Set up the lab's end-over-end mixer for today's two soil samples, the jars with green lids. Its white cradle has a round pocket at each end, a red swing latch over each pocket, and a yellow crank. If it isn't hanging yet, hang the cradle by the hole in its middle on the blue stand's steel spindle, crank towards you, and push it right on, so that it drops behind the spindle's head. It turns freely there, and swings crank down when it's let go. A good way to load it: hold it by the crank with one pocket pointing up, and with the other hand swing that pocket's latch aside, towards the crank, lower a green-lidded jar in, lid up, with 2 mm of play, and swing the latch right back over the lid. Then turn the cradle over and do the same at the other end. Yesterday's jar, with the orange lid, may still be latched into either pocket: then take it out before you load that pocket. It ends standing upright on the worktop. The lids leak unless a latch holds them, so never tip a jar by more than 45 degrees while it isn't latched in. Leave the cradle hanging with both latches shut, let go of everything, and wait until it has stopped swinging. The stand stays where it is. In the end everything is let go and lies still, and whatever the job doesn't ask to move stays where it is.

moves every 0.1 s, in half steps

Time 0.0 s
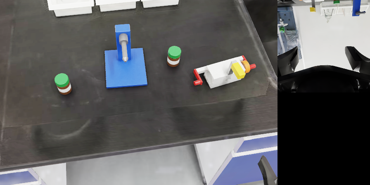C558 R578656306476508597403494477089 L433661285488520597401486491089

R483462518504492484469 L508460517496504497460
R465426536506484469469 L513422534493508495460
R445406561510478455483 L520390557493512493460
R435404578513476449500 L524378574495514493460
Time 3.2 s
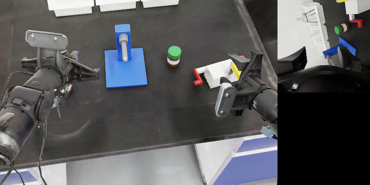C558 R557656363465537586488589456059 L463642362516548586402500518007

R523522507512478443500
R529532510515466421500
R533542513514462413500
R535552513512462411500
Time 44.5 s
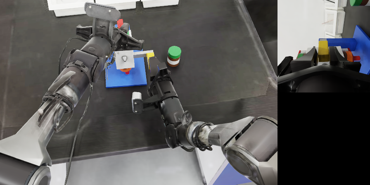C558 R511674382469500595499600499020 L489648392528539588405500530025

L490496458494500503500
L479494449492500503500
L467494447492498503500
L452498435491496505500
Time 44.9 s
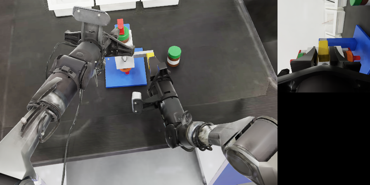C558 R511674382469500595499600499020 L484646384525542587404499528024

L444502426490492503500
L435506418490490503500
L429506418490490501500
L427510417490488503529
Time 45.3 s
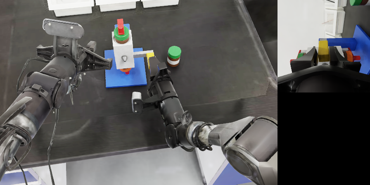C558 R511674382469500595499600499020 L468642369518546587402499521031

L426512419492488503529
L458520450492492501515
L489526480492498501500
L510532499492502501500
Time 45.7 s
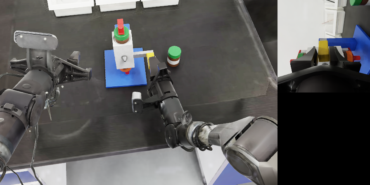C558 R511674382469500595499600499020 L458639360513546588401499515053

L516536504492504501500
L516536504492504501500
L518534504492504501500
L513532506492502501500
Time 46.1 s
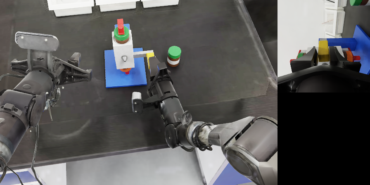C558 R511674382469500595499600499020 L459641360513547587401499515053

L514526504494502501500
L510516503
L506506501
hold
